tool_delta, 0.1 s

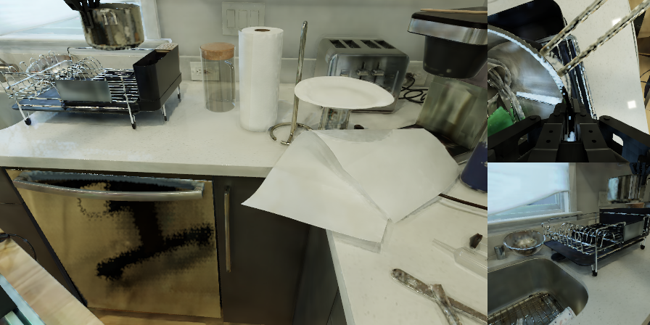R -397 119 822, 1 100 5, -33 5 -94, 5. Camera 423, 0 57 82, 100 0 0

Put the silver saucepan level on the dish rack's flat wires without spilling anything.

R432483517502500503495
